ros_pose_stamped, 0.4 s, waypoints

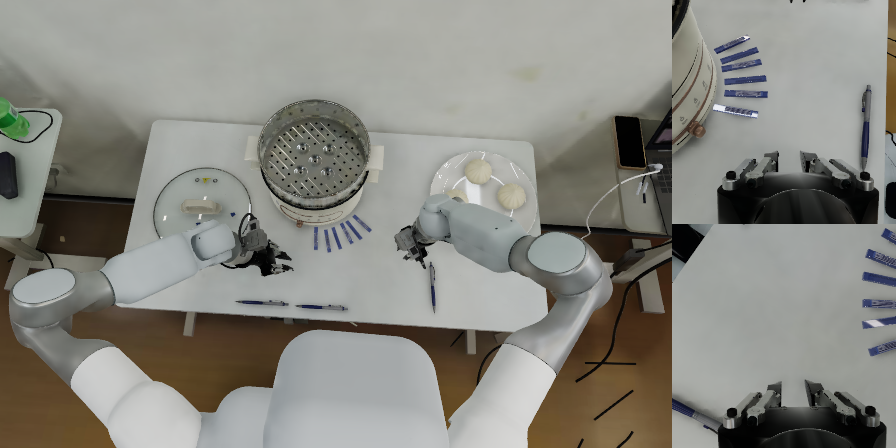R 495 -179 45, 1 17 -98, 84 54 10, 26. L 434 127 61, 13 -51 -85, -97 -26 0, 26. Camera 59 -9 1381, 35 1 -93, 7 -100 1
right_pose: {position: {x: 0.4952, y: -0.1788, z: 0.0446}, orientation: {x: -0.474, y: -0.876, z: -0.079, w: 0.037}}
right_gripper: {position: 0.0259}
left_pose: {position: {x: 0.4342, y: 0.1274, z: 0.0609}, orientation: {x: 0.763, y: -0.586, z: 0.217, w: 0.167}}
left_gripper: {position: 0.0261}

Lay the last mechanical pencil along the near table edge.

right_pose: {position: {x: 0.4593, y: -0.2329, z: 0.0453}, orientation: {x: -0.189, y: -0.979, z: -0.017, w: 0.080}}
right_gripper: {position: 0.0271}
left_pose: {position: {x: 0.3553, y: 0.0277, z: 0.0603}, orientation: {x: 0.701, y: -0.651, z: 0.213, w: 0.199}}
left_gripper: {position: 0.0274}
